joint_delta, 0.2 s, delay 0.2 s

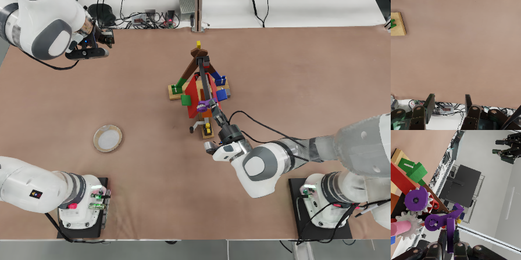R joints 81 -2 -1 -150 -117 109 40, 289 -41 296, 92 39 -6, -11 39 91, 11. L joints -21 -20 -1 -138 19 140 139, 514 380 359, 43 6 -90, -16 99 -1, 44. Camera -53 19 934, 35 1 -94, 0 -100 -1

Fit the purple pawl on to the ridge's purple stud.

R501499501545582544227489 L500500500500500500500501
